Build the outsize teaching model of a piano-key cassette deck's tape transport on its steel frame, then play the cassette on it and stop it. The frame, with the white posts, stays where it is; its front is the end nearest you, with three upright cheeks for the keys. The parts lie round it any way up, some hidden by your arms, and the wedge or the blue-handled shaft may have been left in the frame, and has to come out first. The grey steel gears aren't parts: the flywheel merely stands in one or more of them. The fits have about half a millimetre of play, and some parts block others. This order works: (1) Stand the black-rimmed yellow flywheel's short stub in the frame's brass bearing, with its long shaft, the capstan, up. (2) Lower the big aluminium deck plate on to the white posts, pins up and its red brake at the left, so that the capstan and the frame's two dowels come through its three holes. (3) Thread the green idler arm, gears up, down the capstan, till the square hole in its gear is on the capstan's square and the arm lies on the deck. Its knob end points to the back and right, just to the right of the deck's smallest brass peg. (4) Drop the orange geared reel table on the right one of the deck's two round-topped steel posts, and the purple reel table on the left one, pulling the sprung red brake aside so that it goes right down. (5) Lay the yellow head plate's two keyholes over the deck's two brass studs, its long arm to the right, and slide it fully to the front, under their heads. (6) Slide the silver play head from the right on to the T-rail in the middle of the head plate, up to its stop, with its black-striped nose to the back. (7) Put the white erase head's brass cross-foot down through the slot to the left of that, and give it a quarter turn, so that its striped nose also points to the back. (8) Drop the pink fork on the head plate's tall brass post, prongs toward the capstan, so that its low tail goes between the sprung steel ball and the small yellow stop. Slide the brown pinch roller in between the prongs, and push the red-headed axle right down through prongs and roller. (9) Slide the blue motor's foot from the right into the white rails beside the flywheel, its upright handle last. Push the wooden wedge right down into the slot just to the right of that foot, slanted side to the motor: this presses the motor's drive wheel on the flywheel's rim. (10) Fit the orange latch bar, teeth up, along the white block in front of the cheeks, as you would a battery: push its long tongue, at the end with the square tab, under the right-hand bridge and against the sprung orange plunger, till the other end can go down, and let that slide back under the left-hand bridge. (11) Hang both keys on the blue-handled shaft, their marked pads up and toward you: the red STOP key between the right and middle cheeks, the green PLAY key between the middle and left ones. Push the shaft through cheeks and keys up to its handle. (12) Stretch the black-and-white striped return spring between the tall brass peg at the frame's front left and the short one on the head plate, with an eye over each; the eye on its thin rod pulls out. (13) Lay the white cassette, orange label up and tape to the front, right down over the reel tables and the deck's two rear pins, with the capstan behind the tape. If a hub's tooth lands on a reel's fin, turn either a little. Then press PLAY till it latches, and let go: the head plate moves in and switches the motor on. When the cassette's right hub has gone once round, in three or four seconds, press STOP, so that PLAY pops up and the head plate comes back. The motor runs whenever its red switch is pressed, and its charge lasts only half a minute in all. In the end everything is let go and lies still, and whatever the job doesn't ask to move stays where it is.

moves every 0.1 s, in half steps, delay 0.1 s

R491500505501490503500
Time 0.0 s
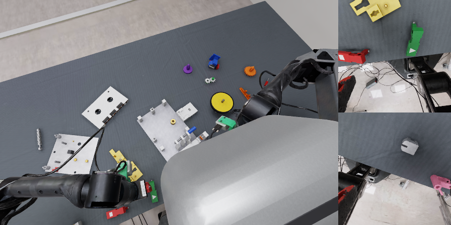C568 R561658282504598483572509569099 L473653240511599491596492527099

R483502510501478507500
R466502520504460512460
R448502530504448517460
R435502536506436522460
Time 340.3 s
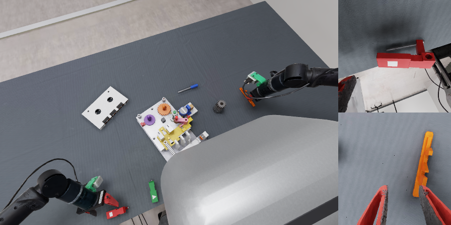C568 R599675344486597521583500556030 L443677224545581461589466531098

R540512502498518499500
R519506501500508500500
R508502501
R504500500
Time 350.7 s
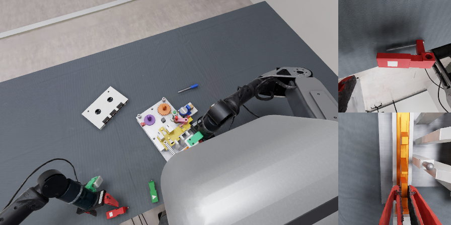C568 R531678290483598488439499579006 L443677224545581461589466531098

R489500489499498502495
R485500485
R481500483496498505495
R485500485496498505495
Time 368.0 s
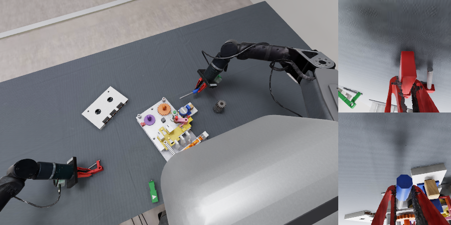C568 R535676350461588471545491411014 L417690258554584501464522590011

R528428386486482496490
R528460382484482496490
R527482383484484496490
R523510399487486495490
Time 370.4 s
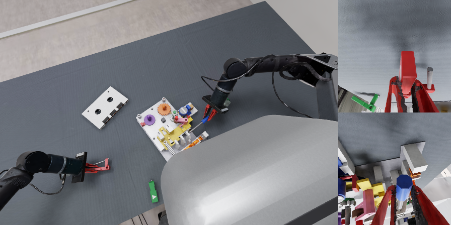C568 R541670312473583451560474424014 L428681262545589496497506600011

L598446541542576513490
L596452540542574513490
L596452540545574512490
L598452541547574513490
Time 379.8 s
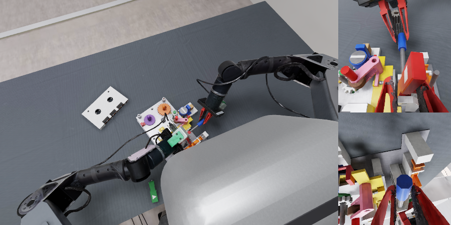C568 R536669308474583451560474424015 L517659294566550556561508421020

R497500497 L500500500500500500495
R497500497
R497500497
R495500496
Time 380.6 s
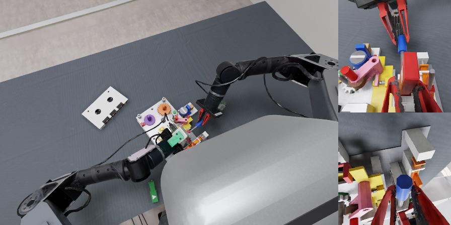C568 R534669307474583451560473424015 L517659294566550556561508421014

R495500496
R495500496
R495500496
R495500496
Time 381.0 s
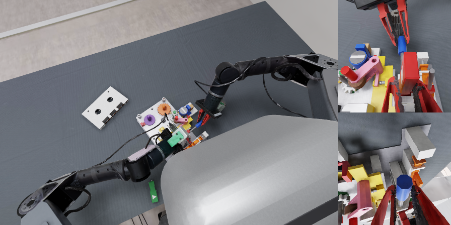C568 R534669307474583451560473424015 L517659294566550556561508421014

R495498496
R495498496
R495500496
R495500496
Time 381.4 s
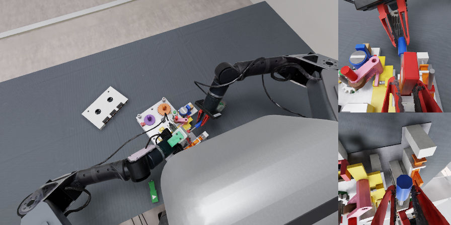C568 R533669306474583451559473424015 L517659294566550556561508421014

R497500497
hold
hold
hold
L502500496511500509500
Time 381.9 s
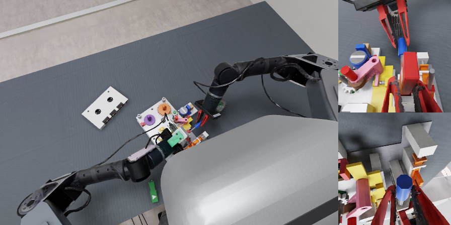C568 R533669306474583451560473424015 L517659294566550556561508421014

L506500492522502516500
L515504480536502528500
L521506476549500538500
L523510475551500539500
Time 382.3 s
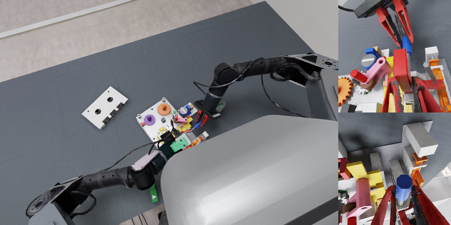C568 R532669306474583451560474424015 L516660294557547567557536426014

L523512475548500535500
L516508478533500525500
L511506479518500514500
L498494484510500506500
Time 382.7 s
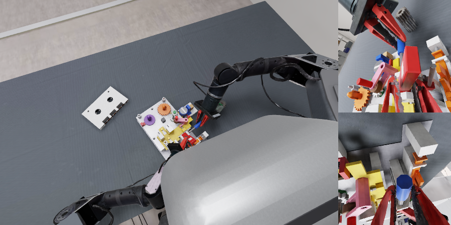C568 R532669306474583451560474424015 L519662289547538580545568442014

L493492480
L494492484
L494498493
hold
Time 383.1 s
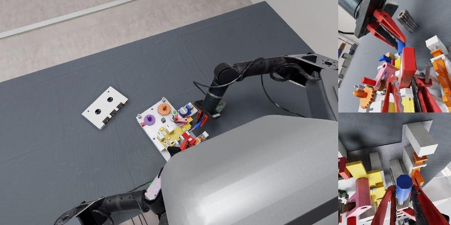C568 R532669306474583451560474424015 L519661287547536581544570444014

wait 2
L488492482
L480484466
L459484444491504501500
L445488429485508500500
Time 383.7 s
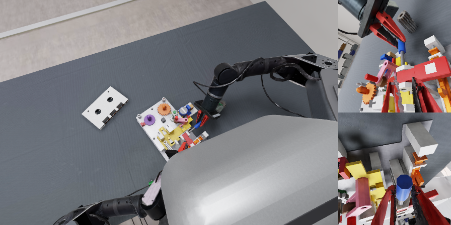C568 R532669306474583451560474424015 L517658282547536580543570443014

L425512419480512502540
L417536413474514504540
L404554408471512507540
L401556405471512507540
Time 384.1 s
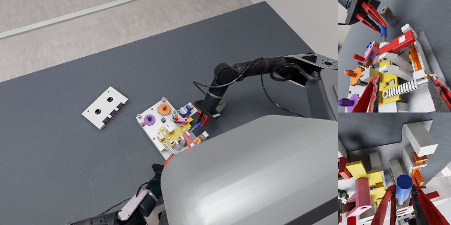C568 R532669306474583451560474424015 L505661266556546569537561430053

L400560402469514507539
L400560402469514507522
L403558412471510507507
L413554418472508506500
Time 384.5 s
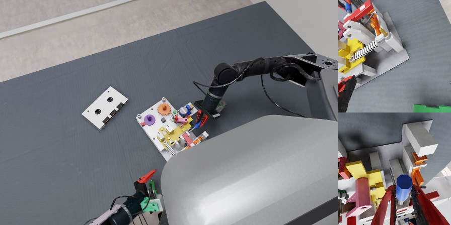C568 R532669306474583451560474424015 L490670247563559551525547415097

L436542441480504502500
L453534461484500502500
L477518482491500501500
L492506494
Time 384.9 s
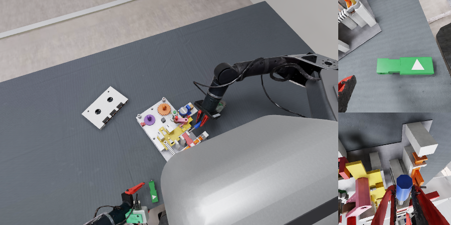C568 R532669306474583451560474424015 L479678236563566540519537409098

hold
hold
hold
L511516509
L523532518
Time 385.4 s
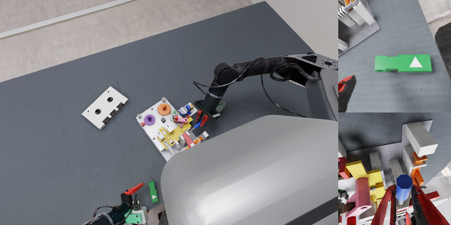C568 R532669306474583451560474424015 L478679236563566540520536409098

L536538522
L541532521
L534524516
L524518514
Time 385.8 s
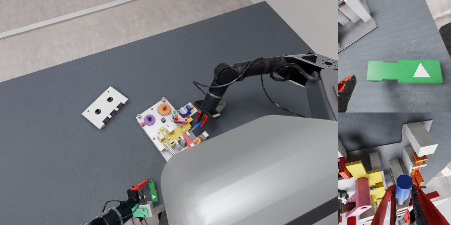C568 R532669306474583451560474424015 L483685239563567540520536409098

L514510508
L507504503
L504500502498500499460
L504500502498498499460
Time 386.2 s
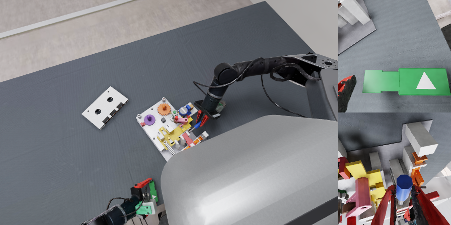C568 R532669306474583451560474424015 L485687240563566540520536409091

L504500502501500498460
L504500502501500498460
L504500502500500500460
L504500502500500500460
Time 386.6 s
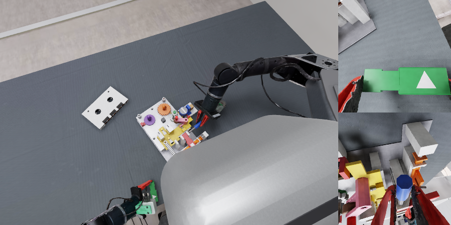C568 R532669306474583451560473424015 L485687241563566540520536409080

hold
hold
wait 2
L496486500501502503490
L491472501502504505490
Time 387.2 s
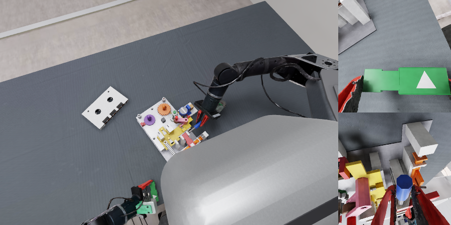C568 R532669306474583451560473424015 L485687241563566540520536409080

L464460504506514522490
L437458506510524539490
L412458509513530551490
L403460509515534556490
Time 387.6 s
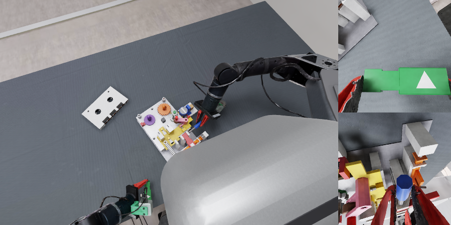C568 R532669306474583451560473424015 L478681241554576535500542409080

L394476510517538563490
L390492510518540566490
L390502510518540566490
L390504510518540566490
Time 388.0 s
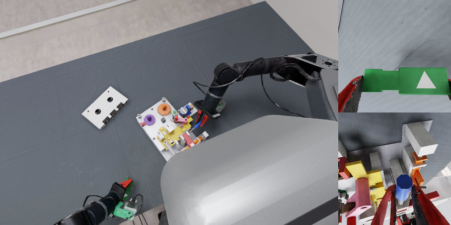C568 R532669306474583451560473424015 L457678243526591533456542421080

L390512508517540568490
L391520507517540568490
L400526501513538562490
L404526501511534557490
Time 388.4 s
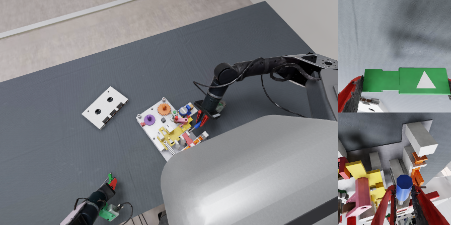C568 R532669306474583451560473424015 L436681246494590543419521445080

L427530498508524542490
L450534494506516528490
L476536494501508513490
L492536499
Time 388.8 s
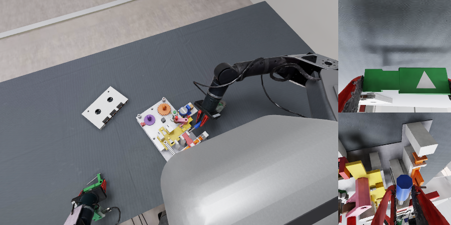C568 R532669306474583451560473424015 L423686246477583550409500459080

L503528503
L504522502
L502510501
L500504500
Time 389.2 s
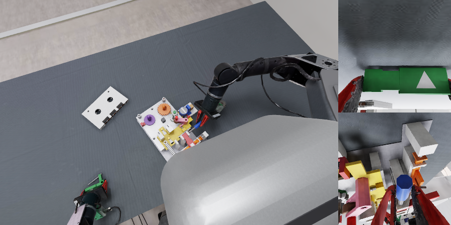C568 R532669306474583451560473424015 L423691246477583550408499460080

hold
hold
L500504500
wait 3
L501504498500500500518
L501504498500500500518
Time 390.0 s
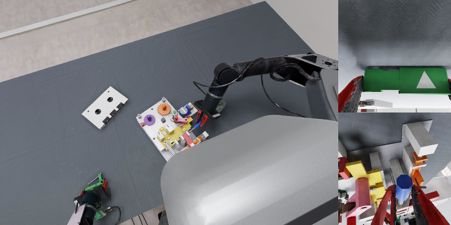C568 R532669306474583451560473424015 L422691246477583551408499460080

L501502498498500499515
L501496503
L499494502
L499496502
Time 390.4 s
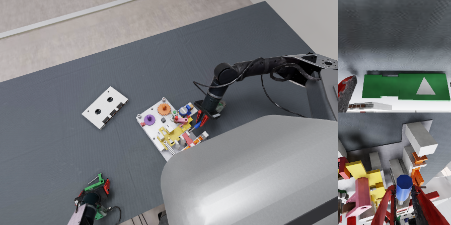C568 R532669306474583451560473424015 L423692246477584550409499459096

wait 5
L501486492
L504472484
L506460476500498500500
L505456472
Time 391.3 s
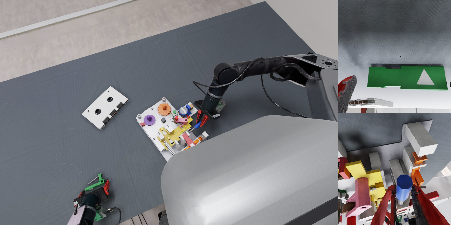C568 R532669306474583451560473424015 L424689245477583550408499460096

L502466479498480490500
L497478486496462483500
L494488498496444474460
L496494500496432468460
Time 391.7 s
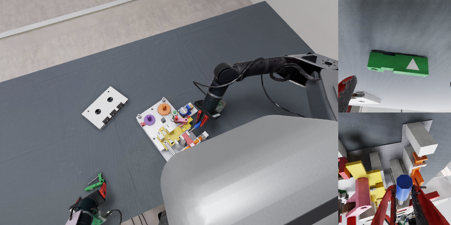C568 R532669306474583451560473424015 L423683240475586544418506442090

L497496507496426468460
L498498510495424470462
L498498510496424472474
L495498511497422475489
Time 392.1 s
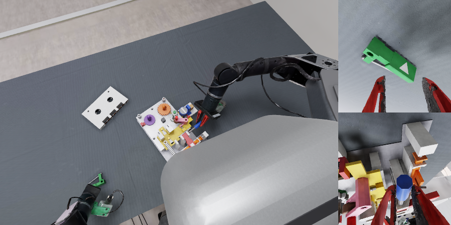C568 R532669306474583451560473424015 L423682240476593527464517408031

L494498508497422477500
L494498508498422480500
L492498508497420481500
L493498506494420482500
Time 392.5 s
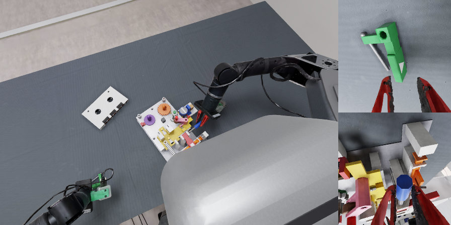C568 R532669306474583451560473424015 L421682241481597512523517404025

L493498506495420485500
L495498507495418485500
L495500507495418487500
L492498508495418487500
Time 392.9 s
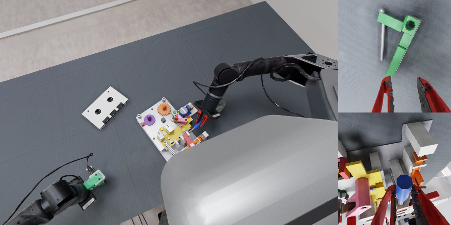C568 R532669306474583451560473424015 L420682241489599499575508435025

L495498507493418486500
L493498506492418488500
L493500506491418490500
L493500506489418489500
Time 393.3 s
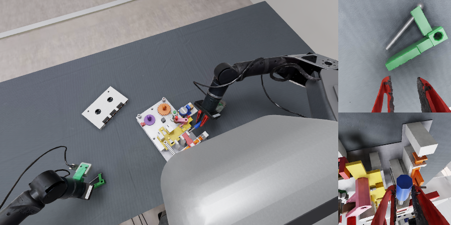C568 R532669306474583451560473424015 L418681241501600491599498489025

L493500506489418489500
L493498506487418490500
L494498504485418489500
L491498505485418489500
